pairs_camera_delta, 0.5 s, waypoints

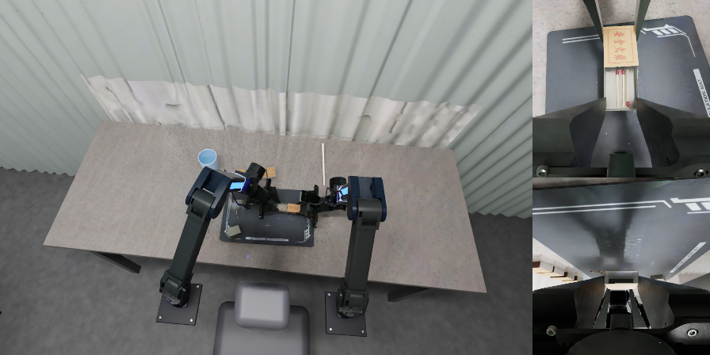R 131 125 1179, -77 21 61, -14 87 -47, 36. L 47 116 1190, 65 47 60, -19 87 -46, 32. Camera 1161, 0 -48 -88

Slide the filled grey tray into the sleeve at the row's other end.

R: position x=-1 y=+0 z=-1 rotation rx=-0.1 ry=-0.6 rz=-0.2 grip=-11 | L: position x=+16 y=+4 z=-9 rotation rx=+0.6 ry=-5.0 rz=+0.1 grip=-10
